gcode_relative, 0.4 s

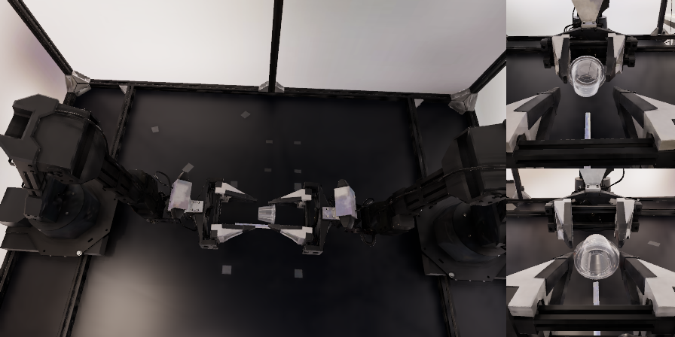R 4 -17 111, 0 100 -1, 100 0 0, 45. L 3 33 110, 0 -100 -1, -100 0 -1, 54. Camera -202 17 782, 42 2 -91, 6 -100 0

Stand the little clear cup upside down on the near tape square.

T1 G91 G1 X-0.1 Y-0.2 Z0.3 A0.0 B0.0 C0.0 S41.5
T2 G91 G1 X1.6 Y-9.6 Z3.0 A0.3 B0.0 C0.1 S46.1
